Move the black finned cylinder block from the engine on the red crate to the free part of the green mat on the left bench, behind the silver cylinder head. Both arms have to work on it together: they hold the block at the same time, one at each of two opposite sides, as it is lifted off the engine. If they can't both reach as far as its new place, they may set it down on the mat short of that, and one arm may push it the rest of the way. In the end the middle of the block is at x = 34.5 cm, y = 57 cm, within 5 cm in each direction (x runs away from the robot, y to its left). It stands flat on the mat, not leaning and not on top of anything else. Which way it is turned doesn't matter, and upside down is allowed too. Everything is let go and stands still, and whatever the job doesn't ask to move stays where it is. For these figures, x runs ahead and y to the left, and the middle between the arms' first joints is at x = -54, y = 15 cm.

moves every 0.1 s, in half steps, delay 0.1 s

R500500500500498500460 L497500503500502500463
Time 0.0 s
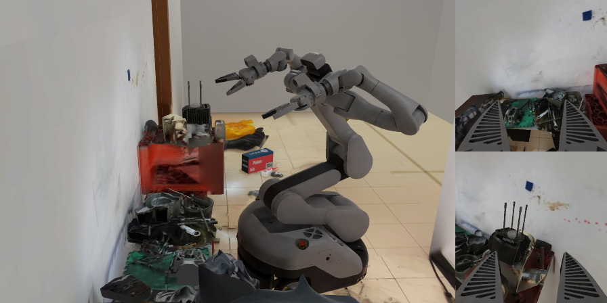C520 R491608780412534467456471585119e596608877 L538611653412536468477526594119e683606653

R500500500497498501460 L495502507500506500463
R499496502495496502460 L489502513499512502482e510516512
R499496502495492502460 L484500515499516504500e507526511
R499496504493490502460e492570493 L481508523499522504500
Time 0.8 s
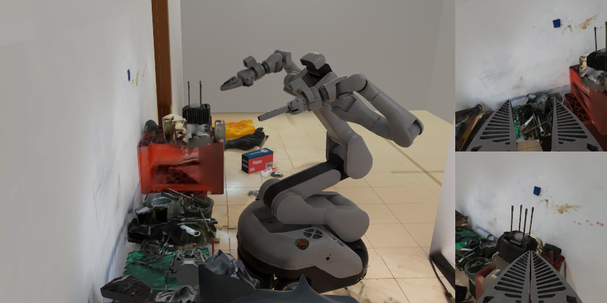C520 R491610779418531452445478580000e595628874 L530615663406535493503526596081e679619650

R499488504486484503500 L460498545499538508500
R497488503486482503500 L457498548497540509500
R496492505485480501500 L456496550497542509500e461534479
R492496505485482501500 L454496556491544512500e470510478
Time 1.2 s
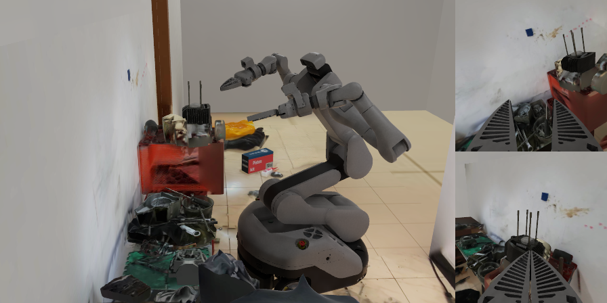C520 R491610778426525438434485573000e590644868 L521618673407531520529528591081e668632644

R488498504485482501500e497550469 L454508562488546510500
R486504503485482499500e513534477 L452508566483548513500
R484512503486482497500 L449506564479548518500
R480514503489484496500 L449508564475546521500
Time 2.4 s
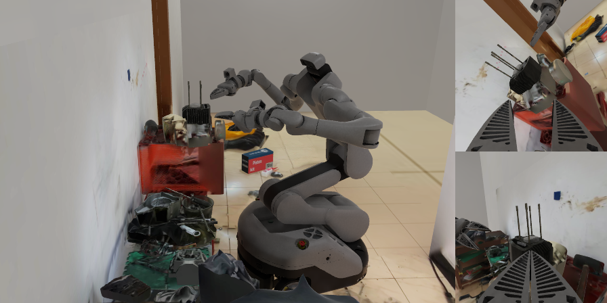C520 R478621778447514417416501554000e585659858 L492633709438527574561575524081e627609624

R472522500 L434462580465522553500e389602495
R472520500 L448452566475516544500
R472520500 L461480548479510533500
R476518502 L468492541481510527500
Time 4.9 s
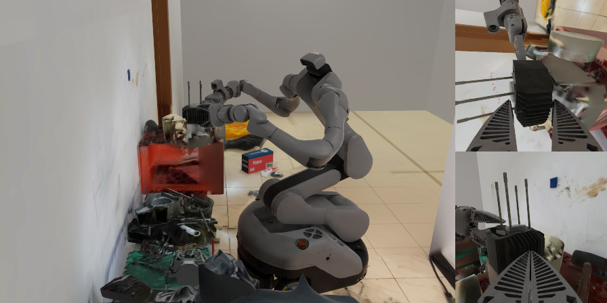C520 R462634770446514417416500555000e579662855 L467634738440525576516597480076e587634629

R503498492 L498496499501500503460
R505498493 L498496499502500501460
R505498493 L498496499502500501460
R504500495
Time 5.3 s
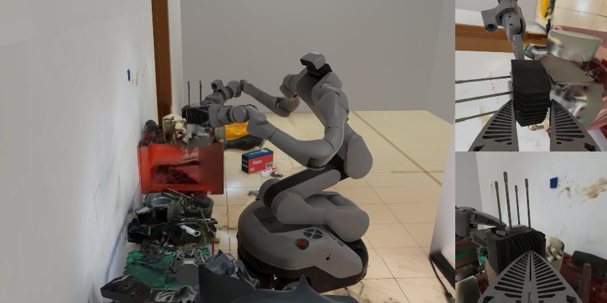C520 R462634769445514418417499555000e579662855 L466634738440525576516597480071e587634629

R506500496
R506500496
R504500495
R504500495
R504500495
R504500495
R504500495
R506498496 L507496505498500499490
R506496496 L512494509
R506496496 L511486510
R507494494 L509480512501504503490
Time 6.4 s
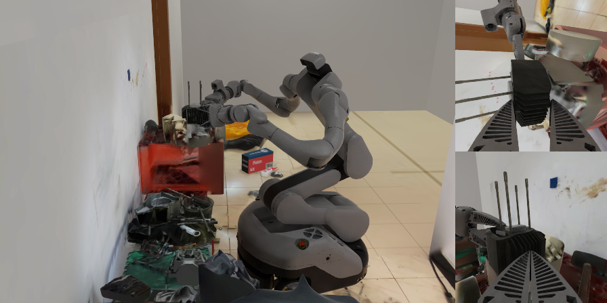C520 R462634769445514418417499555000e579662855 L467634738439526575516596479071e587634629

R507486494 L509472512
R507478494 L509464512
R507468494 L509454512
R507464494 L507450511
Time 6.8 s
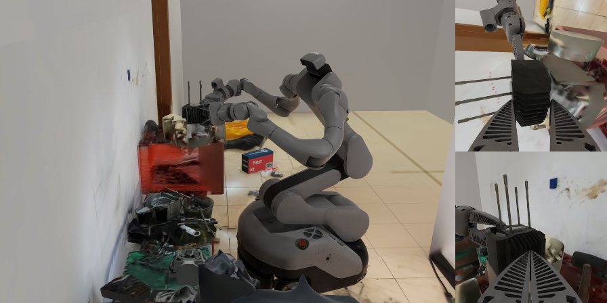C520 R462632769445515418417499556000e577662856 L467632738440527575516596479071e587633629

R505460493 L507446511
R505460493 L507446511
R507462494 L509450512
R507468494 L509454512
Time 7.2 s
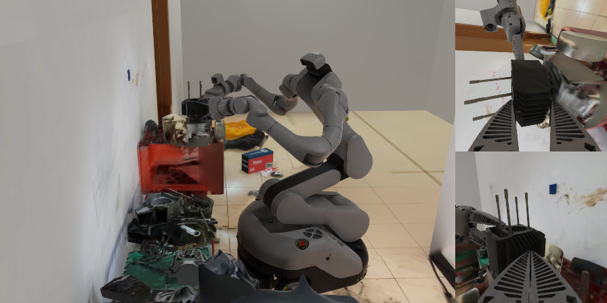C520 R462626769445515418417499556000e573660857 L467625738440527575516596479071e585630629

R507480494 L509466512
R507490494 L509476512
R507494494 L509480512
R507494494 L509480512
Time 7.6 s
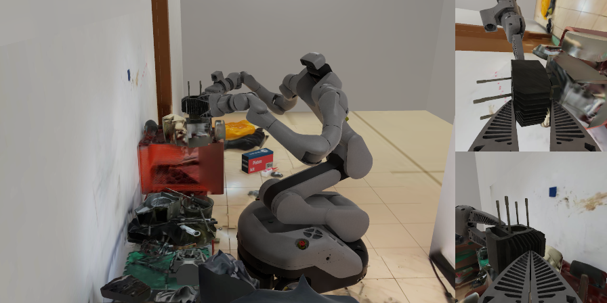C520 R462623769445515418417499556000e571659858 L467622738440527575516596479071e584629628

R507494494 L509482512
R508494495 L509482512
R508494495 L509482512
R507496494 L509482510
R507488494 L508474507
R507478494 L509466505
R506462489497498503500 L509452503
R507452488496498505500 L508442501506502502490
R508430484495498509500 L510424497509502503490
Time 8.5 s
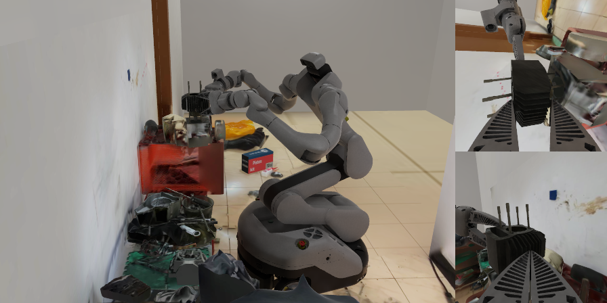C520 R462619769445513418417499555000e568658858 L467618737440526575516596479071e584628628

R507416481493498512500 L509410493511502504490
R508398479487498519500 L510396489515502506490
R508384477482496525500 L509386486518502504490
R508380479477496528500e484508490 L509380486519502505490
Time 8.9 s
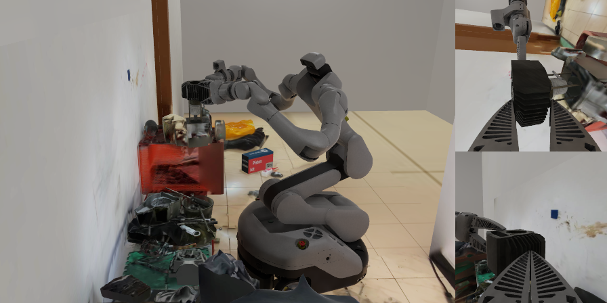C520 R463601765445502417417494555000e563656857 L468603734440520577515598486071e584624627

R507380481474496529500e486510486 L509378486519502507490
R508392477473494526500 L512384485513500505490
R509400476475492523500 L517388483509498503490
R518424462477492517500 L526408469507498505490
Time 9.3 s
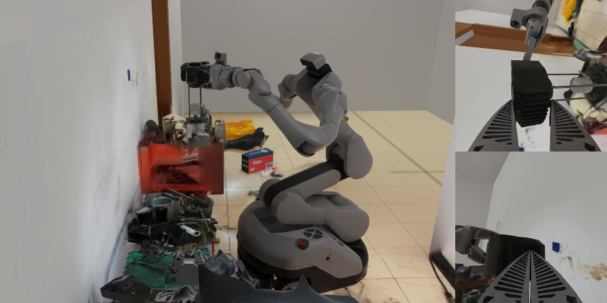C520 R463579761450477417417488554000e559659854 L469583730439512578514599496071e583620626

R524446447481492512500 L534428455505498504490
R532474431488492509500 L540458438503496503490
R536490419493494506500 L546474427503496503490
R538510409497492501500e492500497 L547498417501494503490
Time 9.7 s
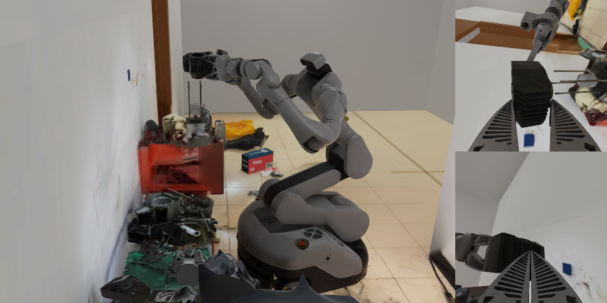C520 R468569749456463418415488551000e555662849 L475573718436510576513599498071e590617624

R538522403500492500500e489496500 L547514413502492501490
R527532403502494501500 L537528416502492501490e581522494
R520534410502494501500 L529536421502492501490e570524500
R515536414504494501500 L521540425504492500490
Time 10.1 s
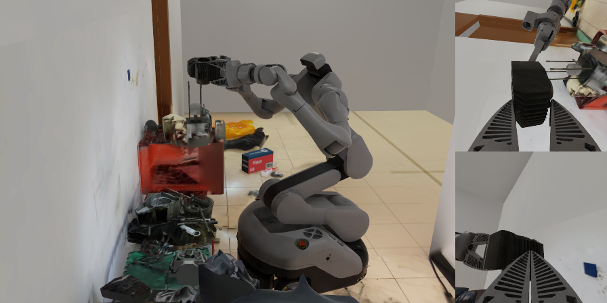C520 R473575730460462417413490547000e552663847 L482577699430510571512599497071e606620621

R511536412506494500500 L516540427504492500490
R505534412509494499500 L512540426504490500490
R503534411513494499500 L510540427504490501490
R498536412516496497500 L505544429504488501490
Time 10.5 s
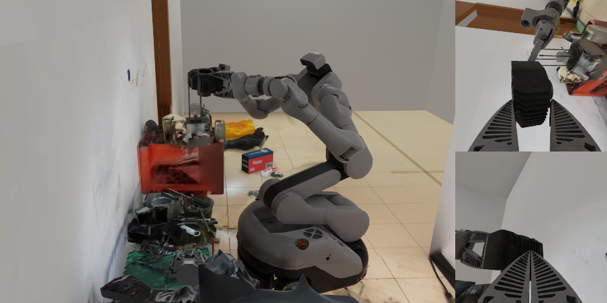C520 R473584712462467414411490544000e545662843 L485586682425511565513599499071e618624622

R494536412515496499500 L502544430504486501490
R490534411515496499500 L500544430504482501490
R486534410516498497500 L498546429506482502490e546528515
R481532408518500496500 L493548431506480502490e543528516
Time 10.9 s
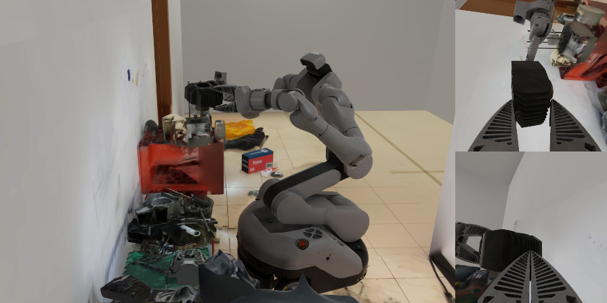C520 R470595694462479410410488541000e533660834 L485597666417511555513599500071e626631625

R475536406518500496500 L490550428504476501490
R463538414516500497500 L486548429505474504490
R452540421513500499500 L482548427505474504490
R456538439507502498500 L478550426503472503490
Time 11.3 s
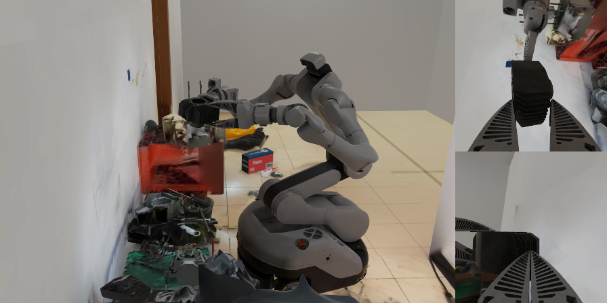C520 R463607675461493408410486540000e522658820 L482609649408511539513599502071e634638629

R463536455 L474550426502470505490
R488526468 L469552429501468503490
R506516477 L464556429499466502490e516510510
R522504493 L459554432499466502490e508502503
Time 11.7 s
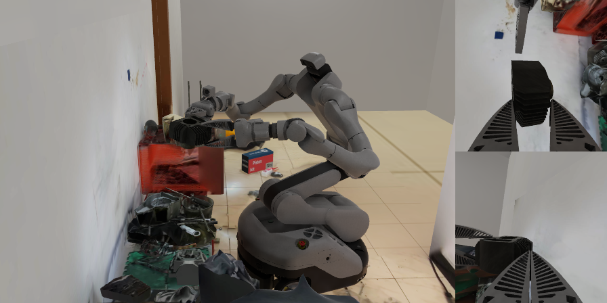C520 R458614666460496408410485540000e521659812 L476624632402512516513599504071e637645633

R530500505 L456556433497466501490
R534496511 L454554434496466499490
R533496514 L453544431496466500490
R527498512 L447532429495468502490
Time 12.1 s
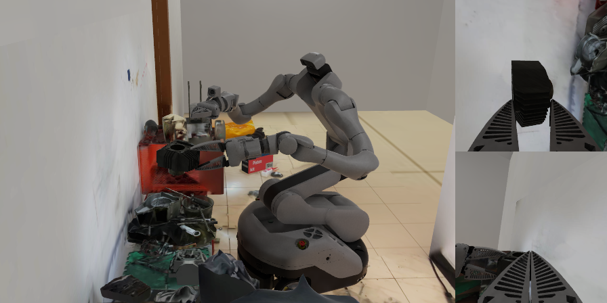C520 R464613667460495409410485540000e522660813 L467643618402517492517598506071e634647633

R522500510 L444530426495470502490e435500487
R510500508 L444532420493470502490e427500490
R502502505 L444530415490470503490
R499502504 L443530417494474504490
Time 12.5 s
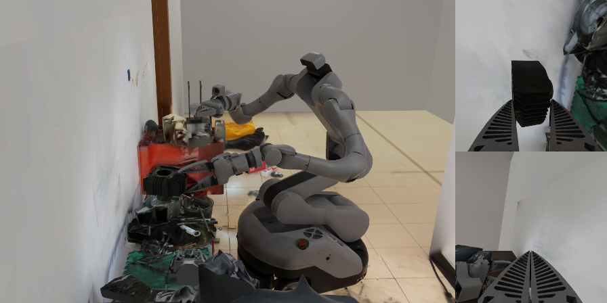C520 R468612668460495408410485540000e523661814 L456661605407522471521598508071e621650633

L441534423494478504490
L444544426494480504490
L448552432496482505490
L455554443496488505490
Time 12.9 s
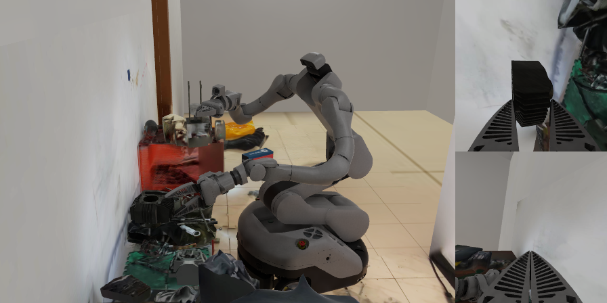C520 R468613668460495409410485540000e523661814 L446679591413524458522597510071e606654636

L462556452496492505490e440498512
L469550467494496504490e452496510
L475542474496498505490
L479530482497500508490
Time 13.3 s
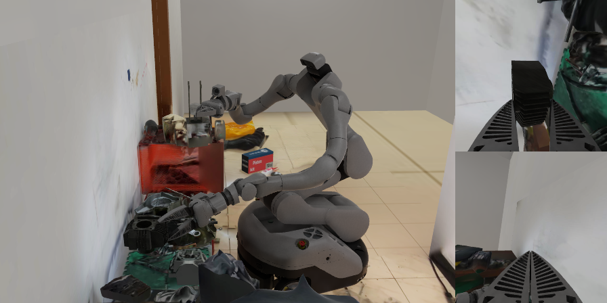C520 R468613668460495409410485541000e523661814 L441698583415525453523597510071e595656639

L482528491498502506490
L484518496
L484506496498500506490
L484496496497500508490
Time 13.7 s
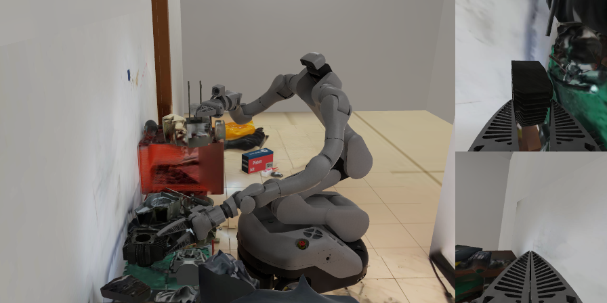C520 R468613668460495409410485541000e523661814 L440709581415525453523597510071e590657642

L485492499497500508490
L487490500498500506490
L487486500
L491490501499502504490
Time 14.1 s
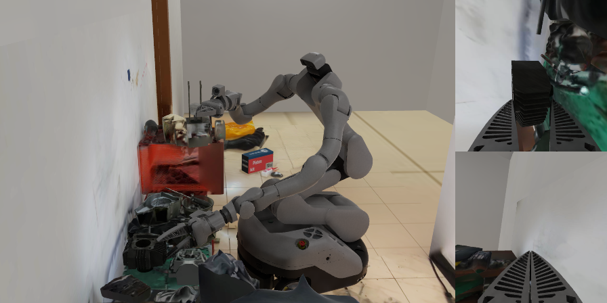C520 R468613668460495409410485541000e523661814 L440714581416525452522597511071e587657644

L495496502500502500490
L499502504501500498490
L502514505501500496490
L502512505
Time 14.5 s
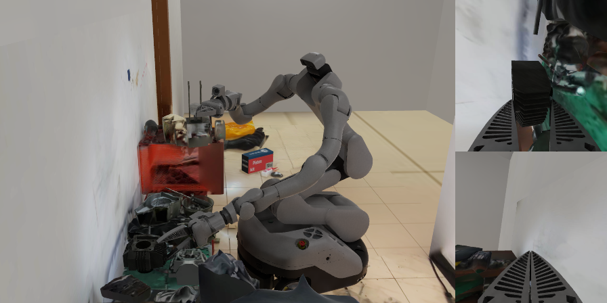C520 R468613668460495409410485541000e523661814 L440715581416525453523597511071e587657644

L502510505
L502510505
L502510505
L500510504
L500510504
L500508504
L500508504
L502508505501502498520
L502508505501502498520
L508506507501500498518
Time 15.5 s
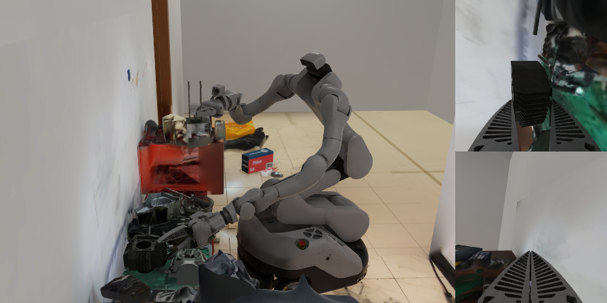C520 R468613668460495409410485541000e523661814 L440715582416525453523597511078e587657644

L514502509
L528500510
L538496514
L550492521
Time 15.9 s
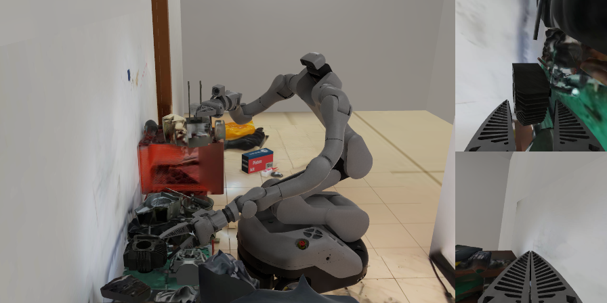C520 R468613668460495409410485541000e523661814 L443714585415525453523597511088e592659643

L559486526
L558480528
L554474526
L542472520
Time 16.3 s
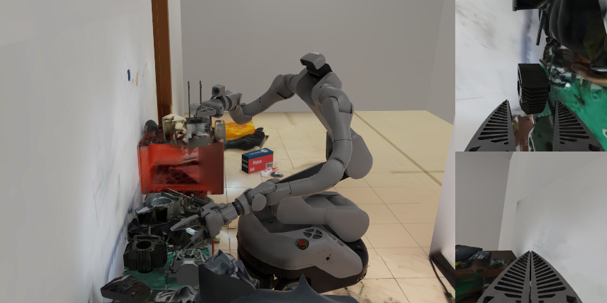C520 R468613668460495409410485541000e523661814 L453708590415525453522597512088e605661642

L531476514
L517488506
L508500501
L503504497
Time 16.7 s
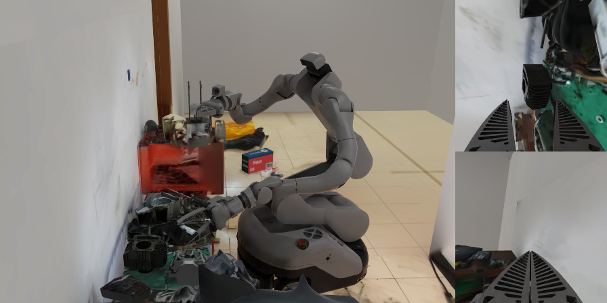C520 R468613668460495409410485541000e523661814 L457704592415525453523597511088e611661640

L503504497
hold
hold
hold
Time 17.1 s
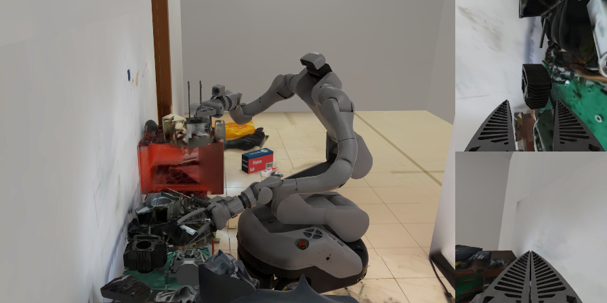C520 R468613668460495409410485541000e523661814 L458704592416526453523597511088e611661640

hold
hold
hold
hold
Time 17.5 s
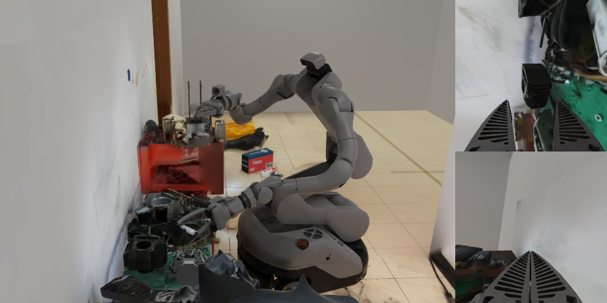C520 R468613668460495409410485541000e523661814 L458704592416526453523597511088e611661640

hold
hold
hold
hold
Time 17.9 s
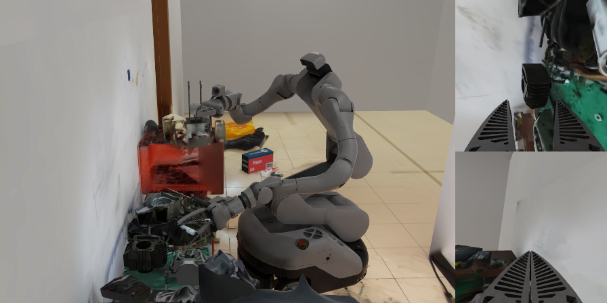C520 R468613668460495409410485541000e523661814 L458704592416526453524597511088e611661640

done
